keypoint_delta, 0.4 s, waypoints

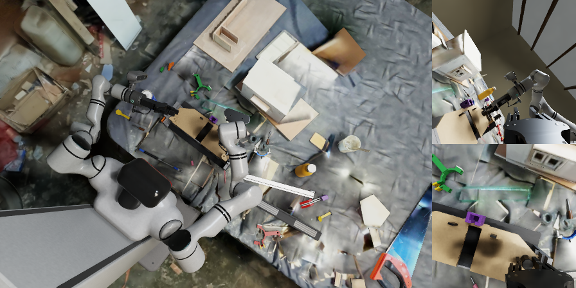R 58 1225 201, 0 100 0, 94 0 -35, 31. L -167 1092 318, 92 -10 -38, -28 -85 -45, 29. Camera 1321, 0 98 17, 100 0 0

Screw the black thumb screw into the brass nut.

R501500500506500461494500539 L500500500501504502499496498
